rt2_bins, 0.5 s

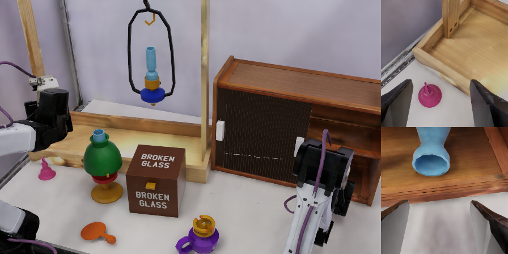R 453 -386 49, 98 -17 -14, -18 -98 -3, 62. L 314 398 210, 71 66 -25, 68 -73 -2, 56. Camera -545 -301 884, 79 26 -55, 31 -95 0

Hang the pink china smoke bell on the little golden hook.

0 128 128 128 128 128 128 72 117 138 83 124 134 141 87
